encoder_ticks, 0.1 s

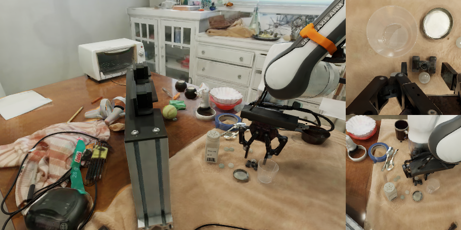R joints -7 8 1 -148 29 151 57, 430 -18 36, 0 24 -97, 100 1 0, 52. Camera 380 542 491, 46 -73 -51, -85 -53 -1
1969,2138,2054,364,2374,3763,2701,52

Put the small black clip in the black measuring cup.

1968,2159,2059,369,2388,3778,2682,52
